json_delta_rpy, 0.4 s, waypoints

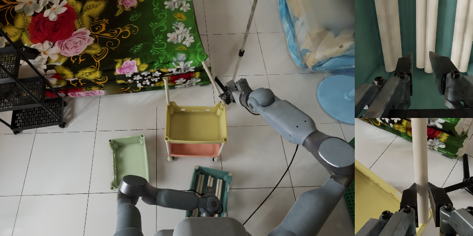R 711 -153 438, 52 39 -76, 60 -80 0, 14. L 196 -68 70, 0 0 -100, -23 -97 0, 21. Camera 79 52 1532, 42 1 -91, -1 -100 -2

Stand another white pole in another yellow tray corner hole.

{"right": {"position": {"x": 0.0, "y": -2.0, "z": -12.0}, "rotation": {"roll": -0.2, "pitch": 0.0, "yaw": -0.1}, "grip": 0.00}, "left": {"position": {"x": -2.1, "y": -6.0, "z": -8.0}, "rotation": {"roll": -0.3, "pitch": -0.4, "yaw": 0.3}}}
